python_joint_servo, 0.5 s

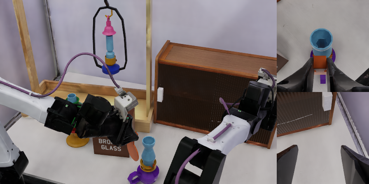R joints -20 60 49 -8 -2 -1, 340 -420 255, 90 -29 -34, -30 -95 0, 60. L joints -80 76 54 -5 -38 -16, 163 -55 227, 72 -59 -36, -64 -77 -2, 15. Camera -545 -301 884, 79 26 -55, 31 -95 0
right.servo_j([-0.355, 1.045, 0.851, -0.146, -0.033, -0.013])
right.gripper.move(0.060)
left.servo_j([-1.397, 1.332, 0.950, -0.083, -0.657, -0.272])
left.gripper.move(0.015)

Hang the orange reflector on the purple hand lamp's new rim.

left.servo_j([-1.363, 1.395, 0.941, 0.033, -0.647, -0.266])
left.gripper.move(0.000)
